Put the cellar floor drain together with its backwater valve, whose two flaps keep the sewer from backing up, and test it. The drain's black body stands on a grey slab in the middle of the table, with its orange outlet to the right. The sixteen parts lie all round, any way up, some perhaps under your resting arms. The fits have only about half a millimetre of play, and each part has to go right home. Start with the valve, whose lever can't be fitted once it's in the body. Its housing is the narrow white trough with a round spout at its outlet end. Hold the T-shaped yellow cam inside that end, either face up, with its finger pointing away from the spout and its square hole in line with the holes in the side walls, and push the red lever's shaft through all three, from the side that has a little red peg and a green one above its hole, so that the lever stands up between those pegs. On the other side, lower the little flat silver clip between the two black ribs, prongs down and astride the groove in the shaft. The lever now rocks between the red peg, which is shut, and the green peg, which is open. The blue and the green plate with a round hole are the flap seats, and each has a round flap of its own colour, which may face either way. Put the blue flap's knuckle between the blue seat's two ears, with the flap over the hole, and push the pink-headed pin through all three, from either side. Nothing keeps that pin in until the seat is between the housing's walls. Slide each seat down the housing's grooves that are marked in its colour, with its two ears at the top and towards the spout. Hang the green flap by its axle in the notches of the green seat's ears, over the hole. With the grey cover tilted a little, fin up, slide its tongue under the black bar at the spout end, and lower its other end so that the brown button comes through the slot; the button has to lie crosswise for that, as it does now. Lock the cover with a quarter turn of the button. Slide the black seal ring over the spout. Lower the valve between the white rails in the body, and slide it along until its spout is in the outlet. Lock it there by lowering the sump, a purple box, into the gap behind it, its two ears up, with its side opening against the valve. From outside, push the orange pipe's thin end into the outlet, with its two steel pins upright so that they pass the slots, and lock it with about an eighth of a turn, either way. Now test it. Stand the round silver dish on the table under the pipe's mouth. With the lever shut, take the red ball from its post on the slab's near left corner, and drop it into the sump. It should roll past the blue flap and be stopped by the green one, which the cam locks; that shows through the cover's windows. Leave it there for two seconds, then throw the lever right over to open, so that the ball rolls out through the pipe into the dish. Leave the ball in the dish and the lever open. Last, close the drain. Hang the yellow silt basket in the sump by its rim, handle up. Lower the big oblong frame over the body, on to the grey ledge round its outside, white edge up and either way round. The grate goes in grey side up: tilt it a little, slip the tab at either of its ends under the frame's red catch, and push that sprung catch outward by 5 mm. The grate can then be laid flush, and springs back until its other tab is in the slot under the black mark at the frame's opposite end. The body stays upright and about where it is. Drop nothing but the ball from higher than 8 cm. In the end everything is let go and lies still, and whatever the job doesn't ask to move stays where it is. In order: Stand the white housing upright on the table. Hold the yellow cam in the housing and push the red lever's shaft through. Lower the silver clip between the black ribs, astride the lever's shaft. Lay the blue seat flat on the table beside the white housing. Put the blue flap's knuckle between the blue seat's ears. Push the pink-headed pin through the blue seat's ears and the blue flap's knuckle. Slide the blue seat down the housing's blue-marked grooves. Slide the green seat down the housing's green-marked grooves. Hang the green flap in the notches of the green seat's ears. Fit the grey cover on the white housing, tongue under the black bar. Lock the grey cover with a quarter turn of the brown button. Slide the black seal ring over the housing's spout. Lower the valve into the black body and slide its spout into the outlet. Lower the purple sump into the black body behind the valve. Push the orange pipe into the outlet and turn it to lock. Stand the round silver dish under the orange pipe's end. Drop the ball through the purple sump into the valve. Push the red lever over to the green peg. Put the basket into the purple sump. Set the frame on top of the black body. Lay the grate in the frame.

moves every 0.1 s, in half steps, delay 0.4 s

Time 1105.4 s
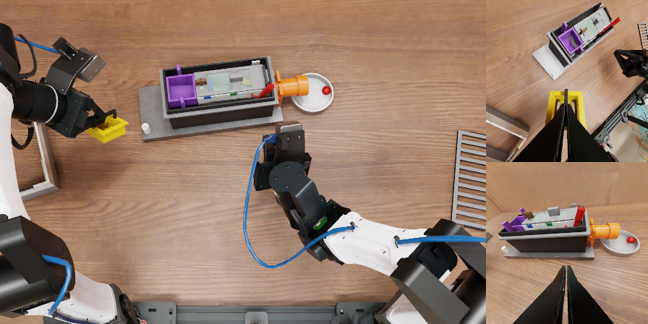C572 R513699328470542586595517525003 L445673327548585520579468447004

L566494563527536479497
L576498569533542478497
L577504563532544476497
L557500544525534481497
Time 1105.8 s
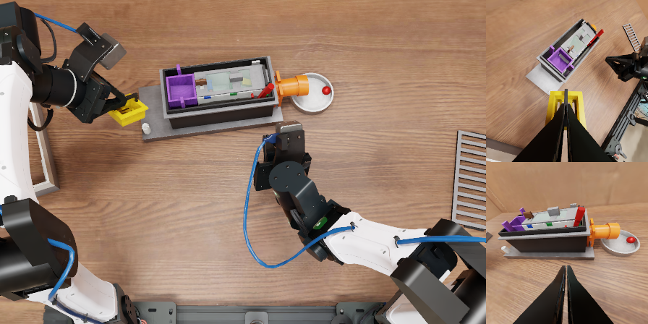C572 R513699328470542586595517525003 L452673334555581521569470435004

L552498539525532481497
L548498540527532481497
L548500538525532481497
L545506532523532482497
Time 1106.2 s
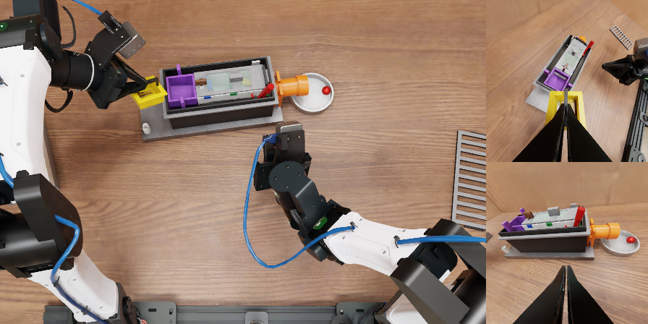C572 R513699328470542586595517525003 L461674343565573521554475419004

L540504529525530483497
L538504528523528483497
L535502524521526484497
L533506522521528484497
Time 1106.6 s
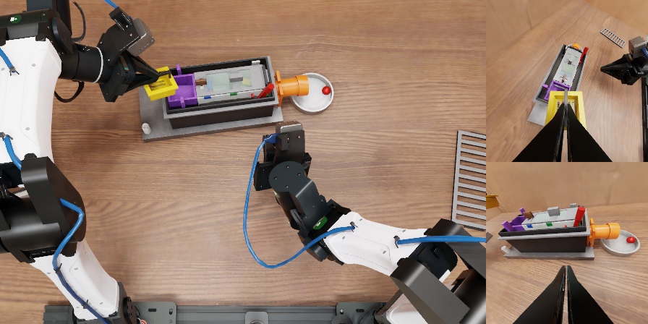C572 R513699328470542586595517525003 L465675347572567520543480412004

L530508517521528484497
L529510515523530483497
L526508511519526484497
L525504512516520487497
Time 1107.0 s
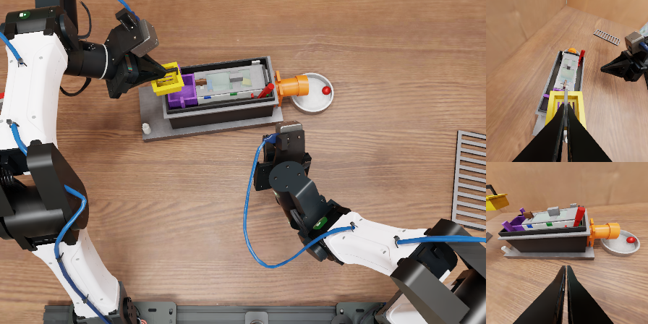C572 R513699328470542586595517525003 L467677349577562517532487406004

L520500511510512488497
L520496511504508491497
L518498509502506491497
L518500509501506492497
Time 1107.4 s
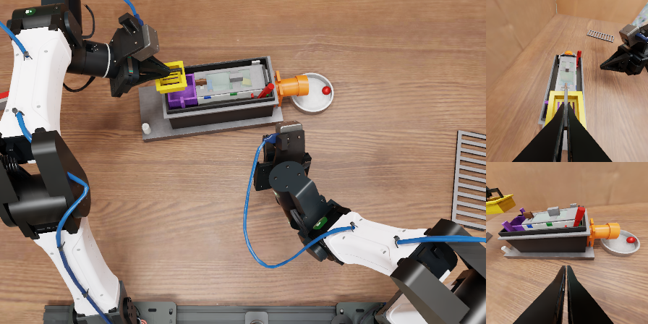C572 R513699328470542586595517525003 L469679351581557514520495402004

L518500509501506492497
L515502505499504494497
L511500502
L506498501
